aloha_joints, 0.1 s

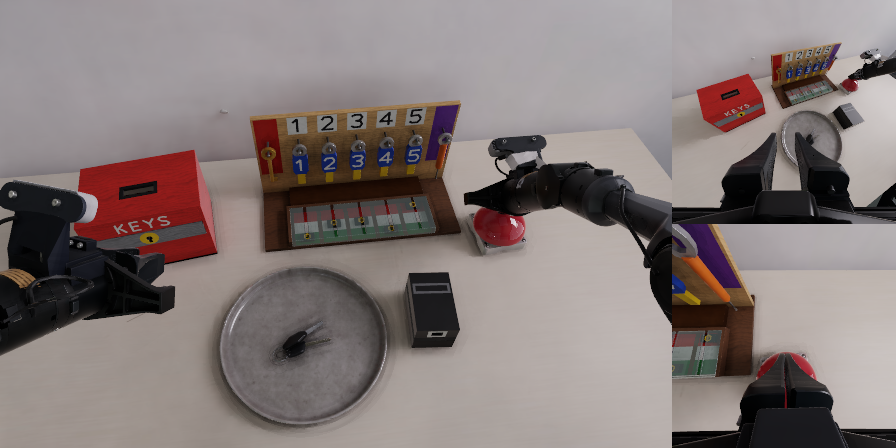R joints -9 119 -78 0 19 0, 518 -328 70, 58 -2 -81, -4 -100 0, 0. L joints -10 64 -55 -22 42 22, 302 196 289, 67 -35 -65, -39 -92 9, 24. Camera 14 24 698, 61 -7 -79, -12 -99 0
[-0.182, 1.114, -0.952, -0.390, 0.725, 0.382, 0.24, -0.155, 2.078, -1.367, -0.008, 0.330, 0.008, 0.00]

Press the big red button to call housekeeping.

[-0.182, 1.114, -0.952, -0.390, 0.725, 0.382, 0.25, -0.159, 2.113, -1.379, -0.006, 0.430, 0.009, 0.00]
